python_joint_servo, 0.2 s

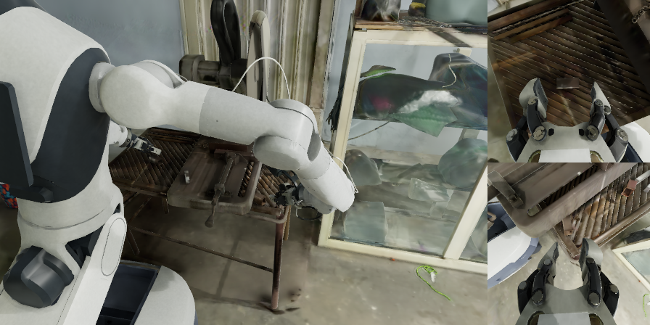R joints -100 -7 45 -61 -63 -39 -53, 288 -487 75, 53 66 -54, 78 -62 0, 39. L joints 52 -63 -9 -86 30 34 -18, 481 46 74, 68 -31 -67, -41 -91 1, 85. Camera -541 -567 749, 81 18 -55, 22 -98 -1
right.servo_j([-1.754, -0.114, 0.789, -1.072, -1.099, -0.682, -0.931])
right.gripper.move(0.039)
left.servo_j([0.901, -1.099, -0.156, -1.500, 0.521, 0.594, -0.321])
left.gripper.move(0.085)

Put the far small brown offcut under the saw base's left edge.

right.gripper.move(0.040)
left.servo_j([0.902, -1.099, -0.147, -1.492, 0.514, 0.596, -0.310])
left.gripper.move(0.084)
